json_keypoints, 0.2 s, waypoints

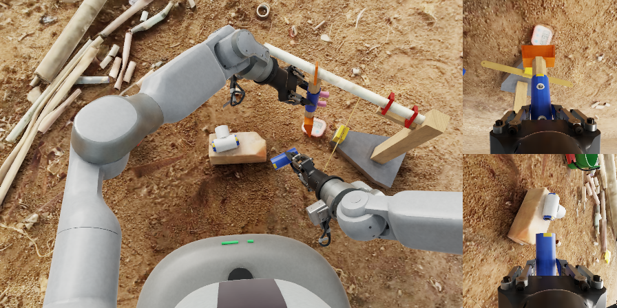R 405 -134 236, 59 36 -72, 60 40 69, 32. L 553 -194 289, -11 -73 -67, 99 -16 2, 32. Camera 148 25 1255, 26 0 -97, -2 -100 0
{"right": {"points": [333.7, -177.0, 322.8, 389.2, -144.4, 218.2, 420.5, -123.4, 254.5]}, "left": {"points": [566.5, -105.9, 369.5, 578.9, -198.3, 289.5, 527.6, -189.8, 288.7]}}

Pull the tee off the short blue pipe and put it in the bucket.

{"right": {"points": [333.5, -177.0, 322.7, 398.9, -137.8, 229.4, 410.8, -129.8, 243.3]}, "left": {"points": [561.4, -113.7, 368.6, 557.6, -203.3, 288.3, 537.9, -200.0, 287.9]}}
